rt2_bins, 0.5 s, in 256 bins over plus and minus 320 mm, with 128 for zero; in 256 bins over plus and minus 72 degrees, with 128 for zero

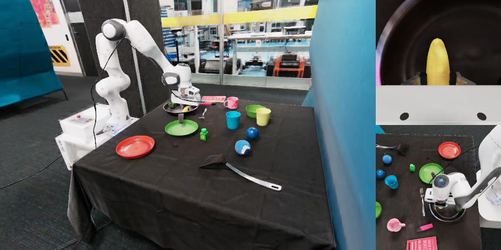R 419 166 28, 0 0 -100, -100 3 0, 29. Camera 1001 -917 548, -42 78 -46, 90 44 -7

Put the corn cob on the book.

0 128 128 150 128 128 128 254
